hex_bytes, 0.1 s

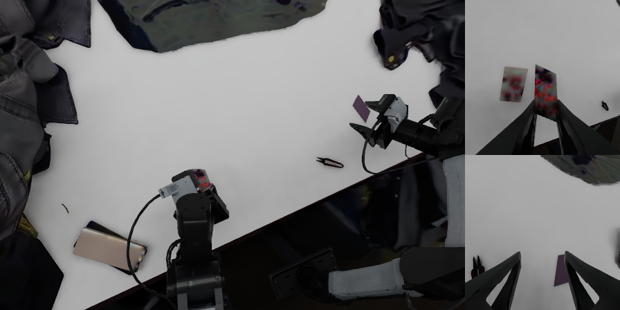R 474 621 62, -49 77 41, 58 -6 81, 67. L 58 615 -125, 21 89 41, 80 -40 46, 31. Camera 701, 19 98 -6, 98 -19 0

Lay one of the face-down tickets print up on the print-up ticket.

7BD8567ED7E07BD84A4687E87FD817845846861B8D
